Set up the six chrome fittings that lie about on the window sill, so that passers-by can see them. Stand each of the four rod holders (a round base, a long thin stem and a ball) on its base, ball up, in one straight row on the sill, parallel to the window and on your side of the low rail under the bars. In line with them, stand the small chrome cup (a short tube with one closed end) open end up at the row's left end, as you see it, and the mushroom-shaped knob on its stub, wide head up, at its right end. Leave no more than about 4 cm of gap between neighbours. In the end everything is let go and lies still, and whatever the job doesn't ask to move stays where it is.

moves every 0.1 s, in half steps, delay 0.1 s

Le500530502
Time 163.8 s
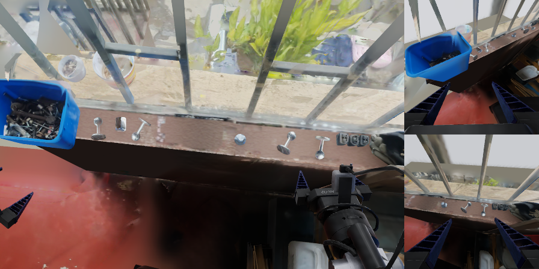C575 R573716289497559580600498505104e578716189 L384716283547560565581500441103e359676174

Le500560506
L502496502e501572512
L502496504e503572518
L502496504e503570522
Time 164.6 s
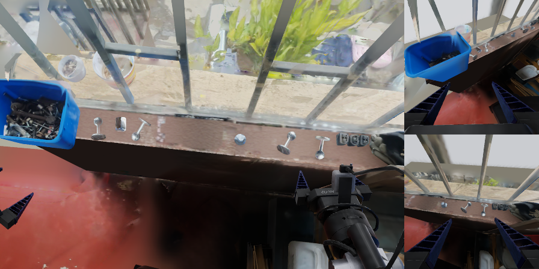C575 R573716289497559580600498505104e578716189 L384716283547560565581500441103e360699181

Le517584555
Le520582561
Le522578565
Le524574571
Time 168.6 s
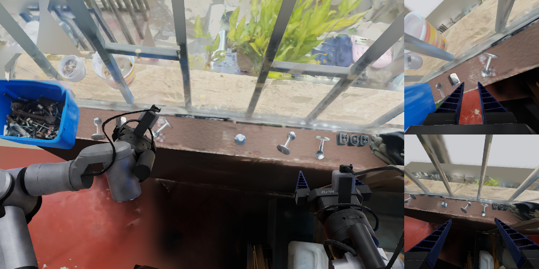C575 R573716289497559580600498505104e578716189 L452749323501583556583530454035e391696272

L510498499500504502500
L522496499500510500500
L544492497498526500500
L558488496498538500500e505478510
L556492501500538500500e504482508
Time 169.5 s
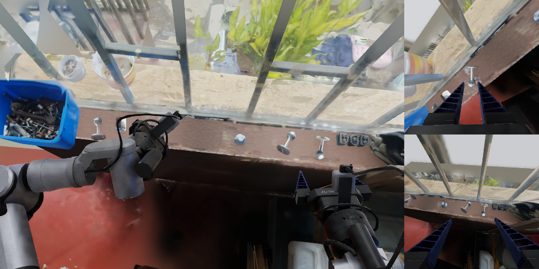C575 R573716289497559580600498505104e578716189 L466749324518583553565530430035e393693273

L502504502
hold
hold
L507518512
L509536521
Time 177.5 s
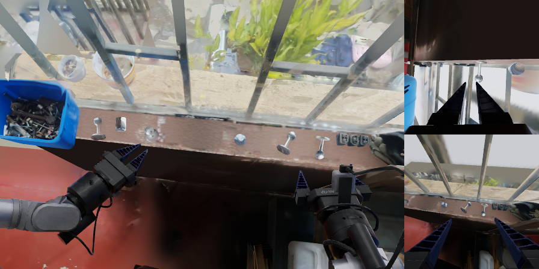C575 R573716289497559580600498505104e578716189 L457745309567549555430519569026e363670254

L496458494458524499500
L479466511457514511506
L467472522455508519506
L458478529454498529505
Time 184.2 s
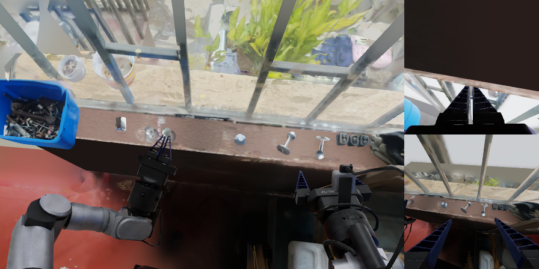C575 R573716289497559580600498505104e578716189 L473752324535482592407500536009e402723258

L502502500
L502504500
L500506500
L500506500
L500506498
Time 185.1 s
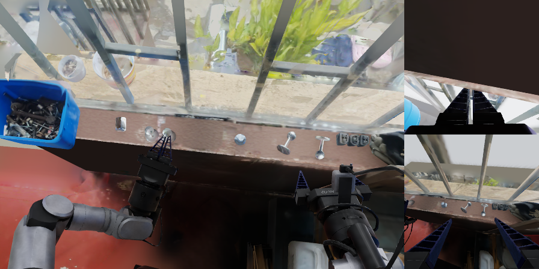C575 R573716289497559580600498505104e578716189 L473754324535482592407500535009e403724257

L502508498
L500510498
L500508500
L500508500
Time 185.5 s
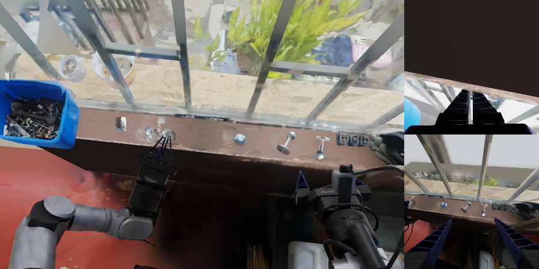C575 R573716289497559580600498505104e578716189 L473755324535482592406500535009e404725257

L502508498
L502508498
L502508498
L500500500
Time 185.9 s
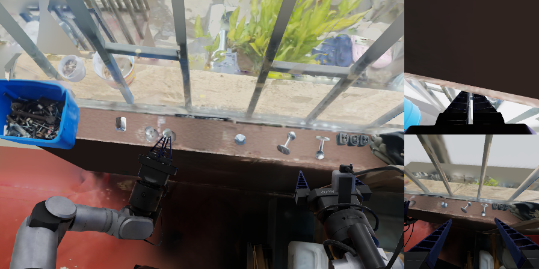C575 R573716289497559580600498505104e578716189 L473756324535481592407500535009e404725256

L500500500500500500492
hold
hold
L500500500500500500519
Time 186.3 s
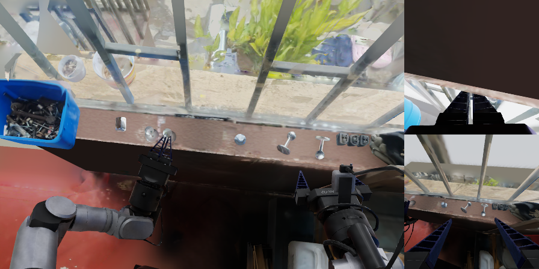C575 R573716289497559580600498505104e578716189 L473756324535481592407500535009e404725256

L500502498500500500519
L500502498500500500515
hold
hold
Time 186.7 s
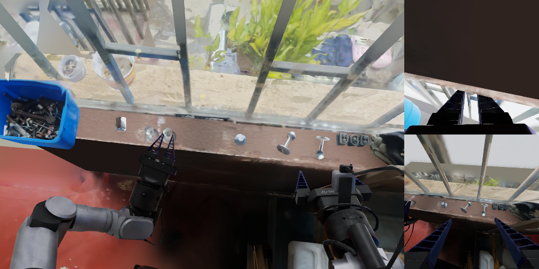C575 R573716289497559580600498505104e578716189 L473756324535481592407500535026e404725256

hold
L495502488
L491504479
L485506459
L481506447
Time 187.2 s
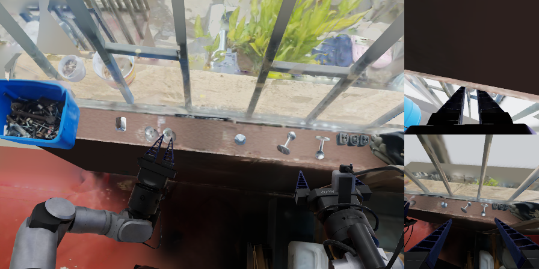C575 R573716289497559580600498505104e578716189 L471756318535481592406500535026e400724256

L481496445488512499500
L483482453478524497500
L482470469464534498500
L485466479454542497500e381382521
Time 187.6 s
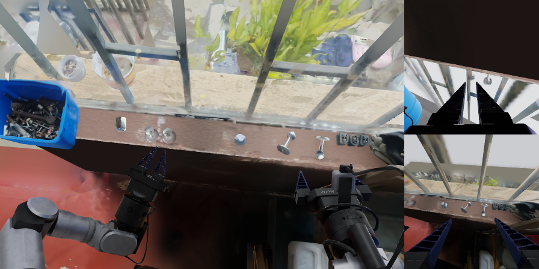C575 R573716289497559580600498505104e578716189 L467754311548495588413507548026e388715256

L477460489452540499507e384360509
L476460493452538503507
L474458502452534507509
L468462506453530513505
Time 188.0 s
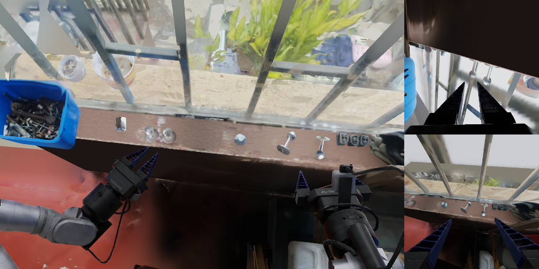C575 R573716289497559580600498505104e578716189 L462749309570525567428527564034e368687257

L466464508455524519506
L465464514457520523500e467404454
L471466516463512520506
L467470524471506522500
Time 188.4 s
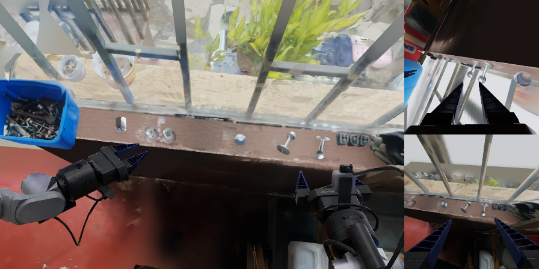C575 R573716289497559580600498505104e578716189 L453743311571557541432539562042e361664251

L465476520468500526506
L460472529466496530500
L452480535464486536506
L454482541464478538500
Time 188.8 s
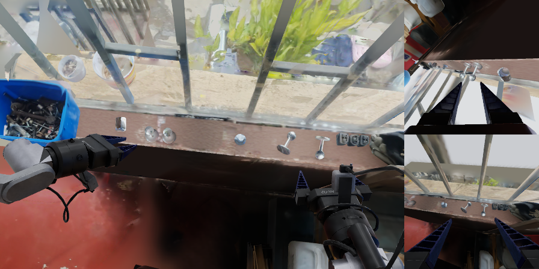C575 R573716289497559580600498505104e578716189 L445741314556579527421539548048e364658252

L457490545466472538500
L459494547468466538500
L465506548472460536500
L469516550476458532500
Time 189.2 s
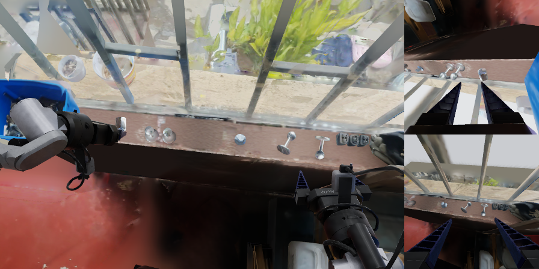C575 R573716289497559580600498505104e578716189 L437741322526595515404523518050e374656262

L479528545481466523500e565522552
L488532541487472517500e559528542
L497530524495484508500
L503522514498494504500
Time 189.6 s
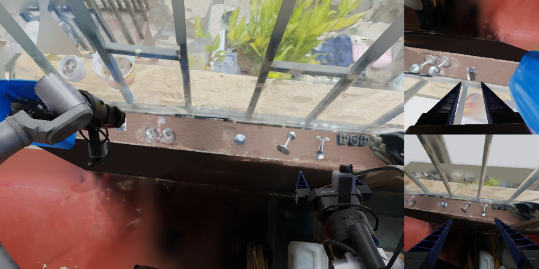C575 R573716289497559580600498505104e578716189 L434747330511599509401511498050e386659271

L500512506
L502504502
hold
hold
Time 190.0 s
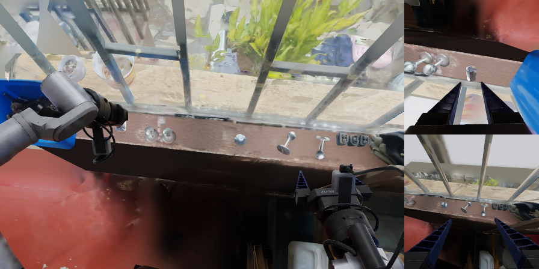C575 R573716289497559580600498505104e578716189 L435749331510599509401511497050e388661273

hold
L502520500
L504542502
L502552504
L502550504
L502536504
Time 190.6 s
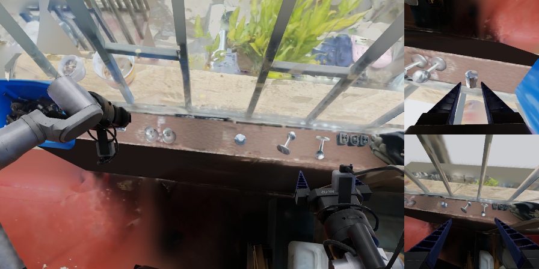C575 R573716289497559580600498505104e578716189 L436758331510599509401511497050e389664274

L500526502
L500512504502500500460
L500506502500500500460
L502500500500500500462
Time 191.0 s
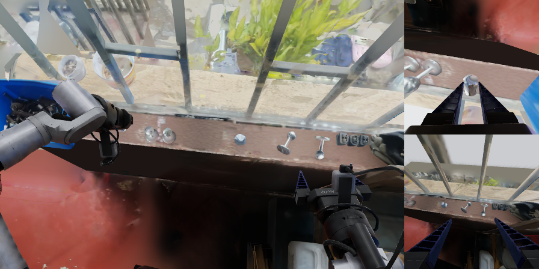C575 R573716289497559580600498505104e578716189 L436761332510599509401511496030e390666275

L500500500500500500470
L500500500500500500470
L500500500500500500470
L500484500
L500468498
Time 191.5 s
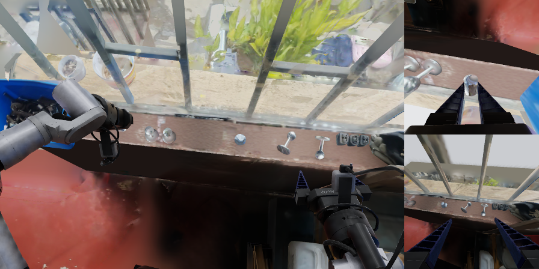C575 R573716289497559580600498505104e578716189 L435761331510599509401510496030e389665274

L504430494507508492490
L509404489513514483490
L515402483522524471490
L524414474528532462490
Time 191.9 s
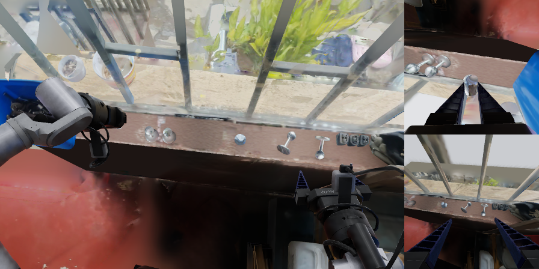C575 R573716289497559580600498505104e578716189 L437745330523596516403522507030e380660267

L526438466532532460490
L534454466535532458490
L534474466542526459490
L534484470546518459490
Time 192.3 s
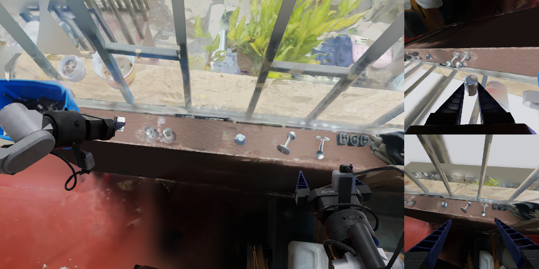C575 R573716289497559580600498505104e578716189 L443734325554577532417543537030e365658253

L532500470540510467490
L521508485537500476490
L519512489539492482490
L518516493541488483490
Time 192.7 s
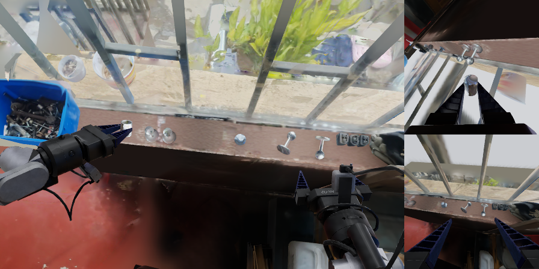C575 R573716289497559580600498505104e578716189 L448733322568552552427543552030e360663248

L514528493545480489490
L508532500552474493490
L500542502552470499490
L495546508554466505490
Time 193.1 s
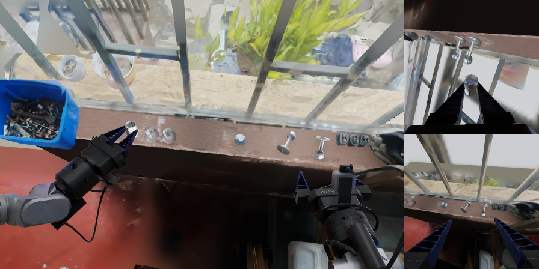C575 R573716289497559580600498505104e578716189 L450738323559523577420527553030e363680253

L487552513551466509490
L483554513547470511490e558640492
L481552515539476512490e551612481
L481552515529480510490
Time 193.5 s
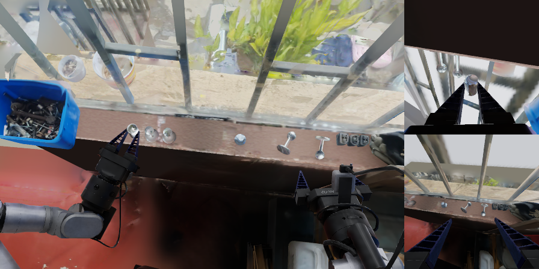C575 R573716289497559580600498505104e578716189 L448749325539496592408505539031e374706255

L487538511516488507490
L492528506508494505490
L496512504
L498504502
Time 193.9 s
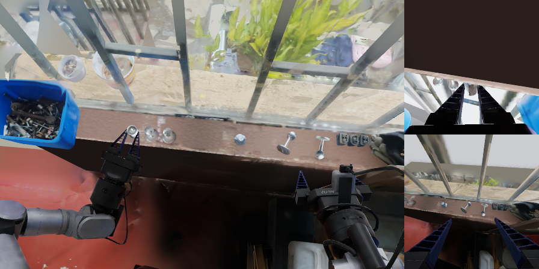C575 R573716289497559580600498505104e578716189 L447754326536491593407500536031e379714253

hold
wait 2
L498502502
L498504500
L500506500
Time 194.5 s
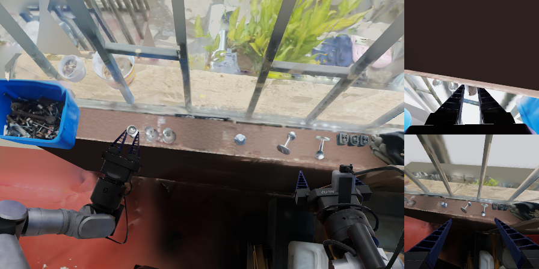C575 R573716289497559580600498505104e578716189 L447754326536491593407499536031e380715253

L500506500
L500506500
L500506500
L502508500
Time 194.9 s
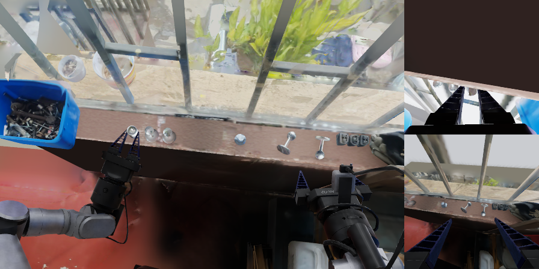C575 R573716289497559580600498505104e578716189 L447756327536491593407500536031e380715253

L500506500
L500506498
L500506500
L500508500
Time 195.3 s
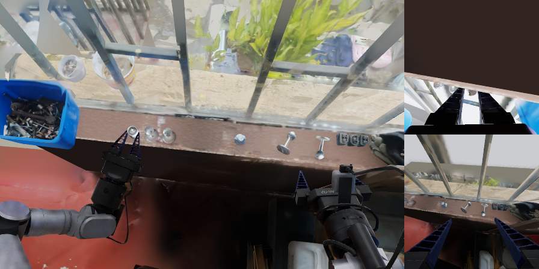C575 R573716289497559580600498505104e578716189 L447757326536491593407500536031e381716252

L500506500
L500506498
L502506498
L500506500
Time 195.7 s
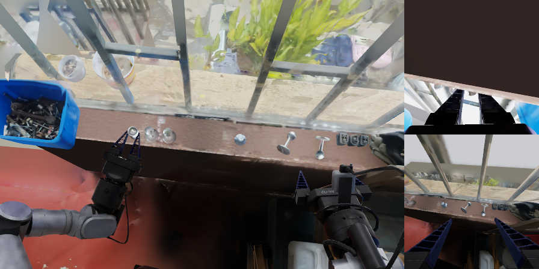C575 R573716289497559580600498505104e578716189 L447758326536491593407499536031e381717252

L500506500
L500500500
hold
hold
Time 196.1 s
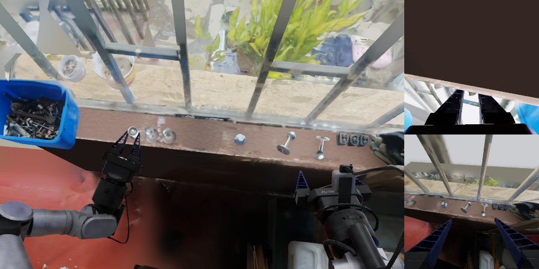C575 R573716289497559580600498505104e578716189 L447758326536491593407500536031e382717252

hold
L500500500500500500519
L500500500502500500519
L500500500502500500517
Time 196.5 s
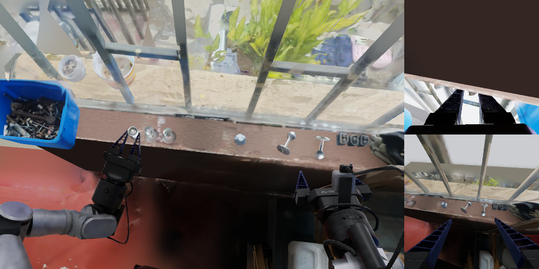C575 R573716289497559580600498505104e578716189 L447758326536491593407499536047e382717252

hold
hold
hold
R504508504496506506500 L495502488
R507514510495512514500 L491502477
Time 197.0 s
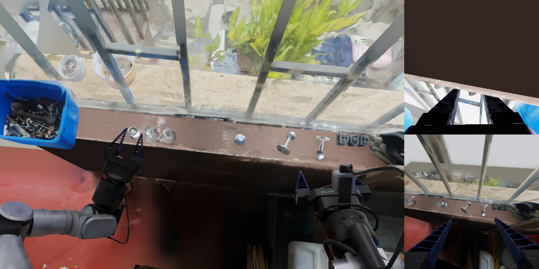C575 R573717289498560580600501502104e579716191 L446758325536490593407500536049e381717251

R511524515486528535492 L485502459
R515530517481544551492e512480533 L481500447
R517528519480556559482e512476533 L480502429
R517530517478562563486 L481500421
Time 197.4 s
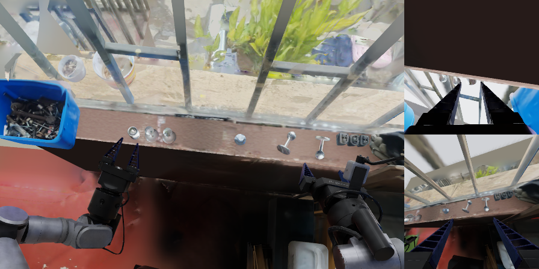C575 R576722292499568573591531472091e579714196 L443758315535490593407500536049e378718248

R515528517480568565481 L486494405
R515528517484572565488e500490528 L489486394
R513526517486572563484e503488518 L493486392
R517528517486574559489 L494486396e472510438
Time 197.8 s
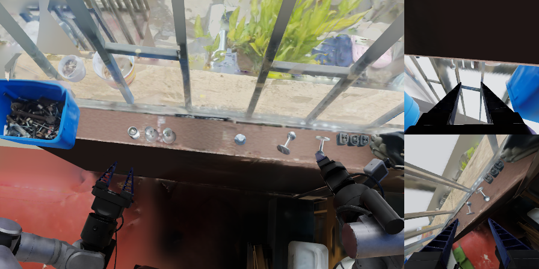C575 R579728295500577564541559430069e578713203 L441755295536489593407499536049e373719240

R515528517488576559484 L495488416e474508437
R511528517488576559489e493500518 L492490434
R513526517489580557484e499496510 L493490458
R517526515491580553489 L496496472
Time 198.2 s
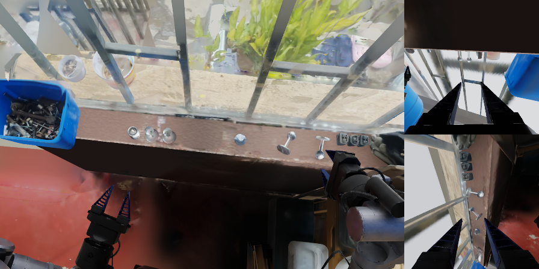C575 R582733299501582557470554422050e576714207 L440753281536490593407500536049e369720231

R513528517493580553485 L499498488e488500471
R513528517493582553490 Le488500469
R511528519495582552494e485508515 L496500504
R513530519495582552500e489506513 L500498504
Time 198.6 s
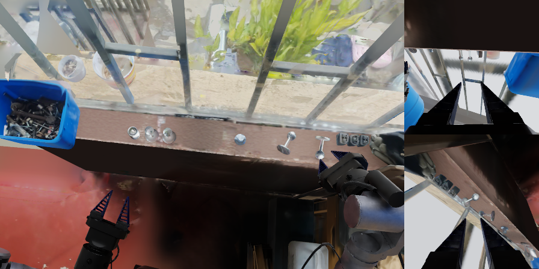C575 R585739302501585552414527458035e571717211 L439753279536490593407500536049e368720227

R515534517495578546500
R509534521497576544500 Le493498482
R507532522500560534500 Le493498478
R505532520500546526500e487508509
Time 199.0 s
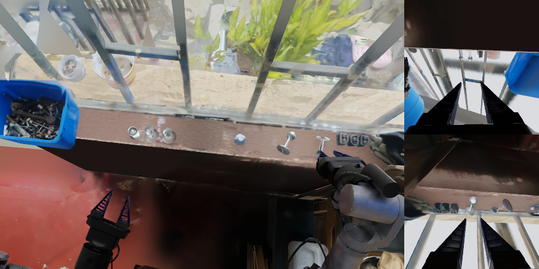C575 R588746306502587549400498509035e567719215 L439753279535490593407499536049e367720225

R505526516501528516500e498500502
R503522512500512506500
R502514506
R498508500
